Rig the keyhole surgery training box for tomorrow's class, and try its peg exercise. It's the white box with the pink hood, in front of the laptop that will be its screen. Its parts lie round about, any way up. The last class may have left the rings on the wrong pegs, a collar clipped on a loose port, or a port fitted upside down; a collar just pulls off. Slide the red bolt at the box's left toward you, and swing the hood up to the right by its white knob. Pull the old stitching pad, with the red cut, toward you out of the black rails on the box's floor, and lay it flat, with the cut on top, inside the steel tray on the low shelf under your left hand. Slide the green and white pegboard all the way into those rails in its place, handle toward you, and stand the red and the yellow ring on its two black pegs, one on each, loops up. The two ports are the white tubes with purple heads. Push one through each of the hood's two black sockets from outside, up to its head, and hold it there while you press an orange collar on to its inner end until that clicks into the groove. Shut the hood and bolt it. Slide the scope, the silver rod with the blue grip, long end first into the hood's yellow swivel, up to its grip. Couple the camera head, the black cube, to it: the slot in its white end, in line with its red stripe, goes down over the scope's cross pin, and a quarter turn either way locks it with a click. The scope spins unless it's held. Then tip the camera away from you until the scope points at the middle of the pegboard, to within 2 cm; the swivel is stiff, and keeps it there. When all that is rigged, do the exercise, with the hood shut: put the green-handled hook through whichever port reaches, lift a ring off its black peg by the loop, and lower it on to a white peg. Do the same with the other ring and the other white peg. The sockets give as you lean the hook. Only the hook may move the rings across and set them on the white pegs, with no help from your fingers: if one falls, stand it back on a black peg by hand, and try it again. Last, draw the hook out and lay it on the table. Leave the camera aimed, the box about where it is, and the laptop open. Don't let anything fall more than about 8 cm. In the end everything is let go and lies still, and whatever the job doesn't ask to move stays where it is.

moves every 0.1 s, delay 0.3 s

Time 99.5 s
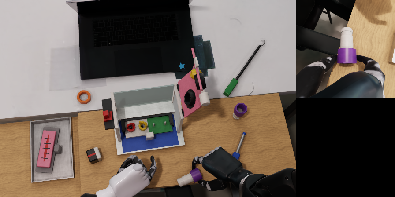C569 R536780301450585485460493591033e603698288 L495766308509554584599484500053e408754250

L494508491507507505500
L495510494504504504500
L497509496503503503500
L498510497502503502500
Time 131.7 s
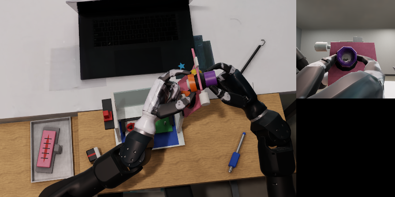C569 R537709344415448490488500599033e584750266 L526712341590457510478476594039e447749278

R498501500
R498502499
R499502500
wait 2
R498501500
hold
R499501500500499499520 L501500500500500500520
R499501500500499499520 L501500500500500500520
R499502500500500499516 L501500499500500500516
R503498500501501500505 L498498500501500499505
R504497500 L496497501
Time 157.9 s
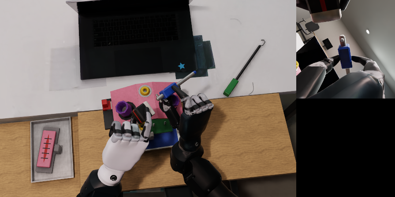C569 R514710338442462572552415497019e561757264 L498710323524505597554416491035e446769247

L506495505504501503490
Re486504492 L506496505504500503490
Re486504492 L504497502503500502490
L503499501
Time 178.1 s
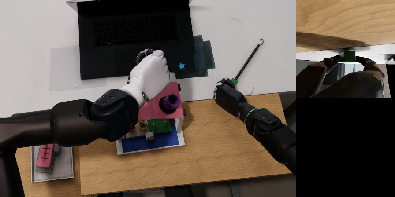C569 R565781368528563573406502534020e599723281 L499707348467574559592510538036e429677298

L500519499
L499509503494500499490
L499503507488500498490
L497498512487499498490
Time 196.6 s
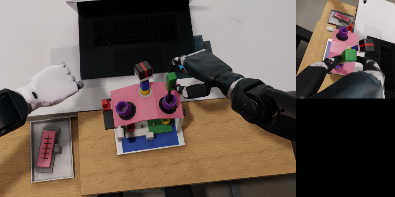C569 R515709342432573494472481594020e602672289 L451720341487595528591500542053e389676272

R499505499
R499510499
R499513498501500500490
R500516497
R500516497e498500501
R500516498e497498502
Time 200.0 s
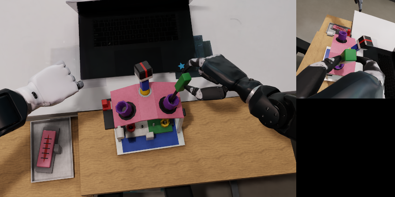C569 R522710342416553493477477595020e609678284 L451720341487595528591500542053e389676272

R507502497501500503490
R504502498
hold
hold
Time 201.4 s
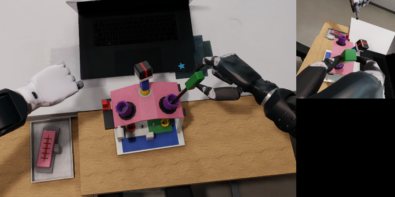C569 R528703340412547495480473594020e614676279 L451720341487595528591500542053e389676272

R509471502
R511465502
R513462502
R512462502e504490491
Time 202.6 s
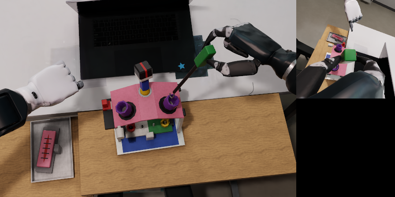C569 R529676341416554492473473592020e612663277 L451720341487595528591500542053e389676272

R472499496501495493490
R468502497501495491490
R460499495501493490490e468492519
R471499494501494493490e477496514
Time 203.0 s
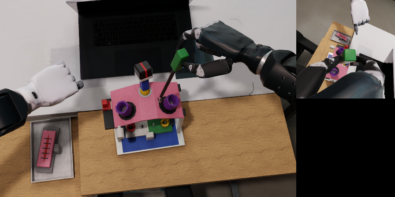C569 R517676339423562485463475589020e604659283 L451720341487595528591500542053e389676272

R471498495501494494490
R468501496501494491490
R460499495501493490490
R470499494501495494490
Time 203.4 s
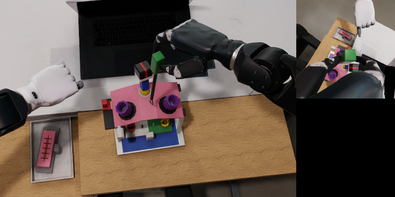C569 R506677338432571481454478586020e594656288 L451720341487595528591500542053e389676272

R471499495501495494490
R468501496501494491490
R460500495502493490490
R470500493501494493490
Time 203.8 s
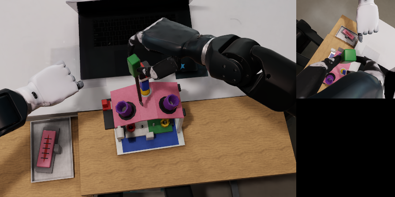C569 R494676336440577477446482582020e583653292 L451720341487595528591500542053e389676272

R471500493501495493490
R472501496501495492490
R471500496502494493490e464498504
R473502494501495493490e468500503
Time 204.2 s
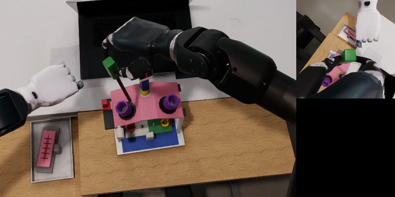C569 R483677335451583474439488578020e570649294 L451720341487595528591500542053e389676272

R480501495500497495490
R484502496501497497490
R487504497501497497490
R490506497500498497490
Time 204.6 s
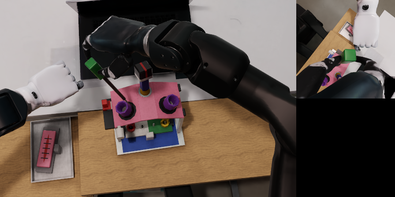C569 R475677335460588473434493574020e560648296 L451720341487595528591500542053e389676272

R491505497500498497490
R493505498500498497490
R493505499
R493505498500499498490
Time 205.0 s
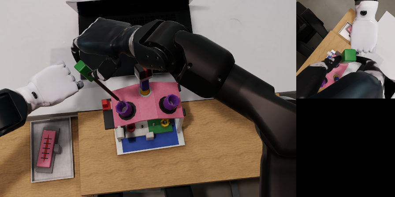C569 R470678334463589473431494572020e554649296 L451720341487595528591500542053e389676272

R495504498
R497503499
hold
hold
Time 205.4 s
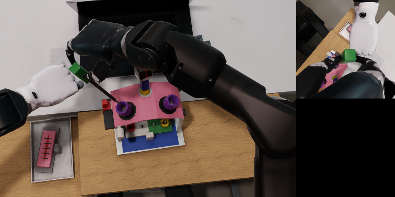C569 R467680334465589472430495571020e551649296 L451720341487595528591500542053e389676272

hold
hold
hold
hold
hold
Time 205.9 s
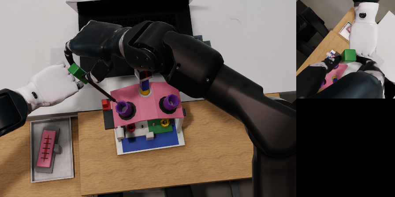C569 R467680334466590472430495571020e550649296 L451720341487595528591500542053e389676272

R501506499499500498490
R502511498499500497490
R505515500
R507518502
R509524503
R512528504
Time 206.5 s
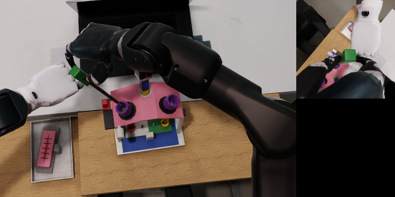C569 R467682333469591471429498570020e550650296 L451720341487595528591500542053e389676272

R514533504
R515537504
R518528507496502505490
R522517509494502509490
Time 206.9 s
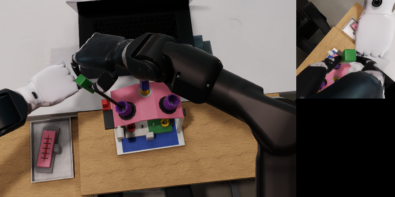C569 R470691332470591472428498569020e554653298 L451720341487595528591500542053e389676272

R525511512493502512490
R523508511494502512490e530528505
R516507508495502508490
R511509505496502505490
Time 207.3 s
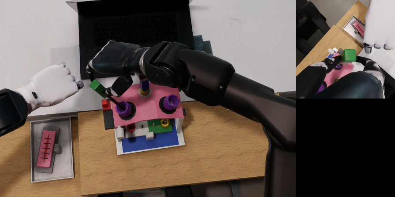C569 R476700334464588468428496570020e562661300 L451720341487595528591500542053e389676272

R508510503498501504490
R506508502498501504490
R507508503498501504490
R506507502498501504490
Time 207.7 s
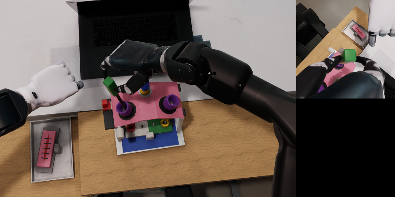C569 R481703337455582464430493571020e569668301 L451720341487595528591500542053e389676272

R505507502499501503490
R505507502499500503490
R504505501
R503502502
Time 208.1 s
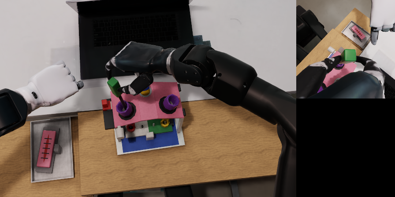C569 R483706337452579463431491572020e572671302 L451720341487595528591500542053e389676272

hold
hold
hold
R500508508494502500490
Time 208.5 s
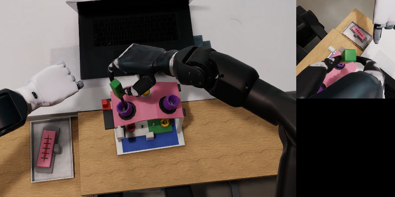C569 R484707337451578462430491571020e572673302 L451720341487595528591500542053e389676272

R500518514489503499490
R503525509493502500490
R503527499499501502490
R505523496
R505517496500500501490
R504508498501500501490e508512499
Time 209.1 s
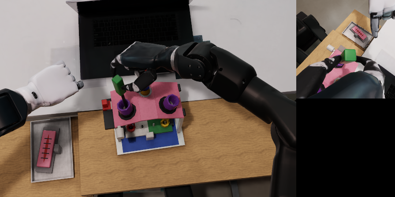C569 R484712341449575458432495573020e571677303 L451720341487595528591500542053e389676272

R503502498502501502490e509510498
R504499497503501504490
R506499495505501505490
R506499494505501505490
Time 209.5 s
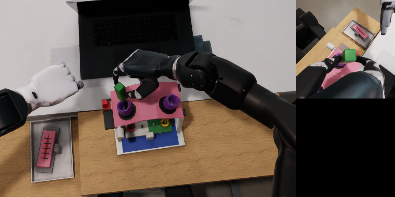C569 R486717339448575459432492573020e574682302 L451720341487595528591500542053e389676272

R507500494505501505490
R506500496504500504490
R505501497503500503490
R502498498
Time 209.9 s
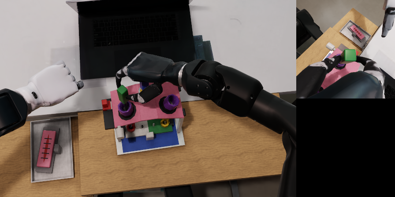C569 R487717337443574465433483572020e579684301 L451720341487595528591500542053e389676272

R501495499
R500490501
R500488502499501499490
R498484503498501499490
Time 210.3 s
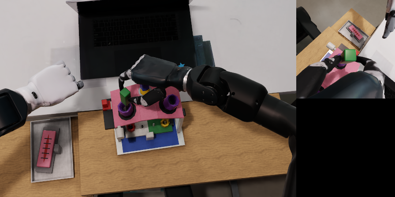C569 R488717336441573467433478571020e582685300 L451720341487595528591500542053e389676272

R496482503498501498490
R495483504497500498490
R494483505497500498490e489494503
R495489504e493498502
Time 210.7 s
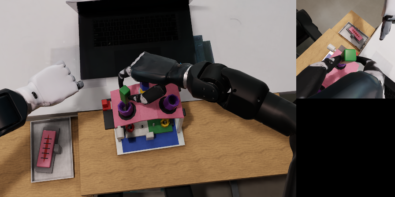C569 R488713336441573466434480572020e581683300 L451720341487595528591500542053e389676272

R497495501
hold
hold
hold
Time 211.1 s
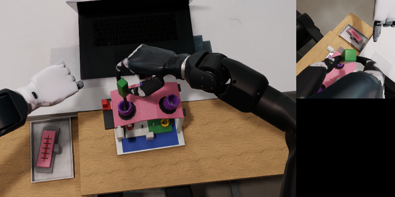C569 R487708338442573464433484573020e579680301 L451720341487595528591500542053e389676272

hold
hold
hold
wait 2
R496501497501500496490
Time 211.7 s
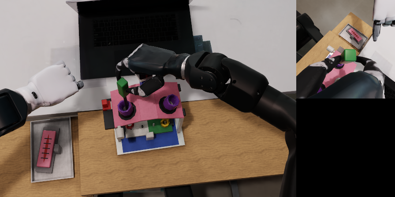C569 R487708338442573464434484573020e578680301 L451720341487595528591500542053e389676272

R493503493503499493490
R488502493504498491490
R486502496503499489490
R484502497502500489490
R484501497502500489490
R484504497503500488490
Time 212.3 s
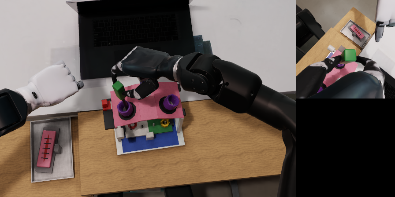C569 R485709337450579466432488573020e575677302 L451720341487595528591500542054e389676272

R483505498503500487490
R482506496503499487490
R482506496503499487490
R485508497503500488490
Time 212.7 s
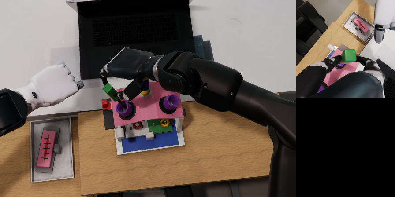C569 R480711336463587468432498574020e566671302 L451720341487595528591500542054e389676272

R487510498503500489490
R489511498502500488490
R489510498502500489490
R491506499502500493490
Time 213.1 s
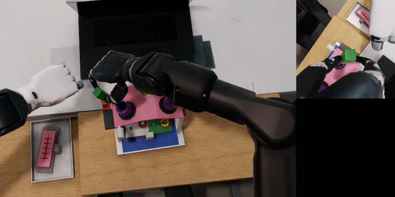C569 R474714335478593471433507574020e555666302 L451720341487595528591500542054e389676272

R494506499502500494490
R496507499501500494490
R496508498501499494490
R495509498502499494490 L502498500
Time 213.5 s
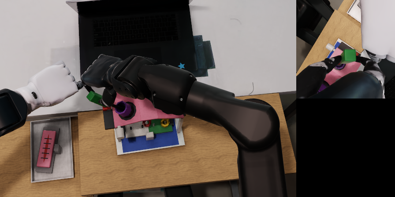C569 R471718335490596473435514575020e546664301 L450720341487595528591500542054e389676272

R496508498501499494490 L502498500
R497506497500499496490 L503497501
R497504497 L504496501
R497504497 L504496500
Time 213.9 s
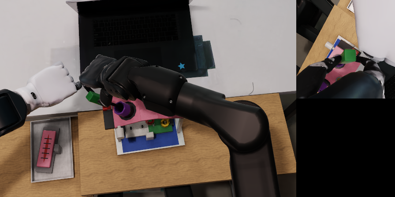C569 R471719336497597475437517576020e542664300 L449721340486595527590501543054e389676272

R498504497 L504496500
R498504497 L504497500
R498503497 L504497500
R498503497 L503497500
R498503497 L503497500
R498503496 L503498500
R498503496 L503498500
R498503496 L502498500
R498503496 L502498500
R498503496 L503498500
R498504496 L502498500
R497503496 L502498500
R498503496 L502499500
R498504496 L502498500
R497504496 L502499500
R497503496 L502499500
R497503496 L488500497
R497504496 L474502494
R496507492500497498490 L462509491
R496508490501497496490 L454519490498496503500
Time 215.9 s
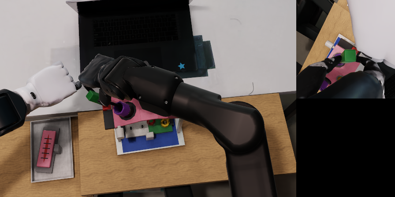C569 R471719336499597476438519576020e540663300 L449720340487595528590500543054e388676271

R497506493502498496490 L453526489496495504500
R497503495502499497490 L461525491495495504500
R498501498 L466524492495495504500
R499501499499500499490 L470523492496496504500
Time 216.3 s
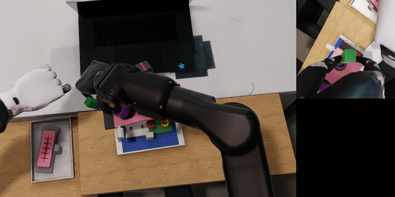C569 R470723333504597477436521574020e538664300 L443717338492594533592494538054e384676265

R500501501 L470524492496496505500
R500500501499501499490 L472523492495496505500e496495490
Re496495497 L475521492495496504500e497493492
R500500500 L475518494496496505500
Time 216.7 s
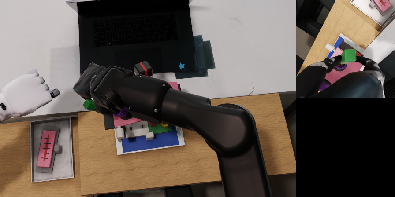C569 R469723333507597478436521574020e536663299 L437720336492594533592494539054e381676261

L476516495497496504500
R499499501499500500490 L476517494496496504500
L476518493496496504500
L479518494496496504500
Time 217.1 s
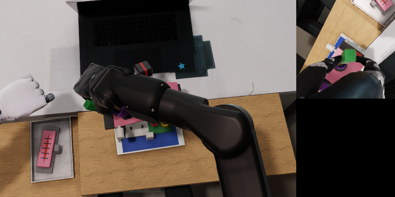C569 R469724333508597477437523574020e535663299 L433723335492594532592494539054e380675259

L481518495495496504500e499497497
L483517496495497504500e500496498
L483515496496497505500
L484513497497496504500
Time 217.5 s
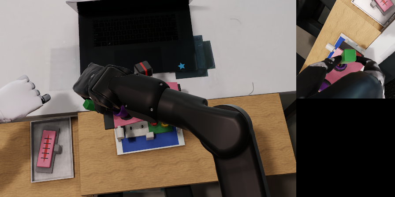C569 R469724333509597477436523574020e534663299 L431723334492594532592494540054e380675257

L485514496496496504500
L488511497497497503500
L492507498
L495504499
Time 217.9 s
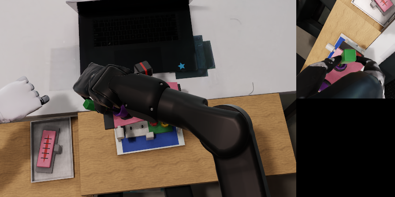C569 R469724333508597477437523574020e534663299 L430725334490595531591496541054e380674257

L497502500
hold
hold
hold
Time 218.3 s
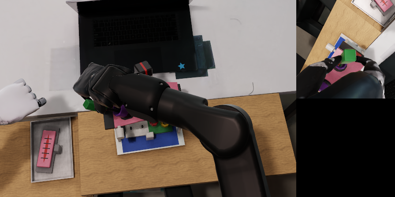C569 R469724333508597476437523574020e534663299 L428727333488595529591498542054e379674257

hold
R507498503499501504490
R513496507498503509490
R515498507498503511490
R516502506499503509490
R516505504499502507490
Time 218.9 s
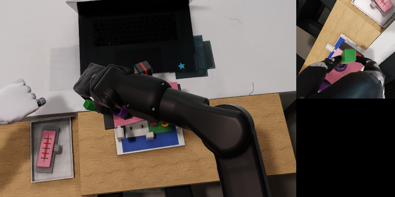C569 R469723333506597476436522573020e536663299 L427727333488595529591499542054e379674257

R514505504499501506490
R512505504499501505490
R511505504500501505490
R508504502500501504490
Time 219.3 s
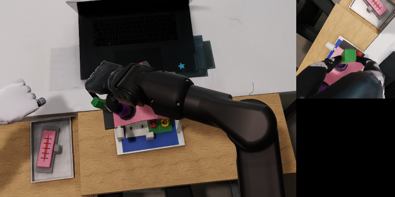C569 R474724334494596474435515574020e547665301 L427727333488595529591499542054e379674257

R506503502
R503502503499501500490e500497499
R501502502499501499490e496496499
R501503504497502497490
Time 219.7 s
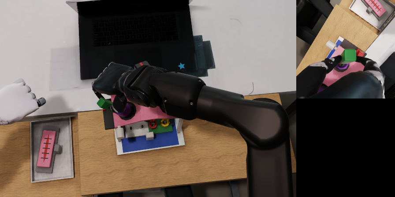C569 R477726334488596473434513574020e552667302 L427727333488595529591499542054e379674257

R499502505496502497490
R499503505495502497490
R500504505495502496490
R495501505496501494490
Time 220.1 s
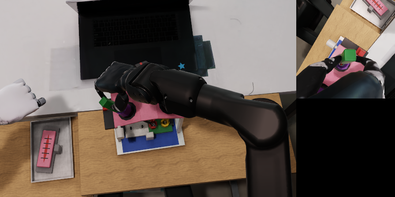C569 R478727335489595470436517575020e551667302 L427727333488595529591499542054e379674257

R490497504497501492490
R485494503500500491490
R483492501501499492490
R491487498503499501490
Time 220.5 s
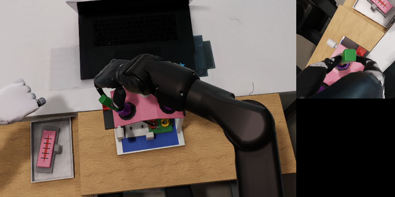C569 R477728337495593463439527575020e545668302 L427727333488595529591499542054e379674257

R500482496505499510490
R509478497505500514490
R511476498504500515490
R512477498504500514490
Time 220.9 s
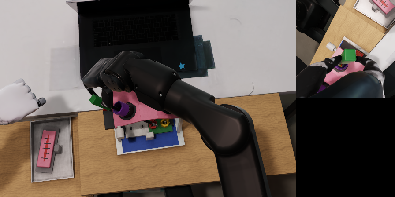C569 R472725336499593464439528574020e538667300 L427727333488595529591499542054e379674257

R513479498504501514490
R514480499504501515490
R514480499504501515490
R511489501502502508490
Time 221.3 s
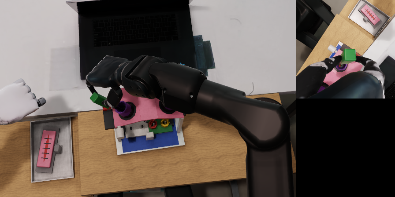C569 R474716333481593470433510574020e552663301 L427727333488595529591499542054e379674257

R508497503
R504499504
R502499502
R501499502
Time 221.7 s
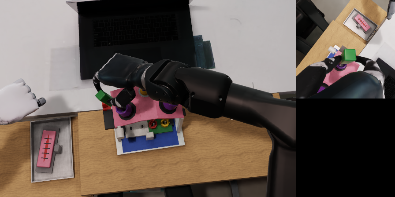C569 R477710332467591473433497574020e564663301 L427727333488595529591499542054e379674257

hold
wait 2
R498501499
R496501496
R496501496
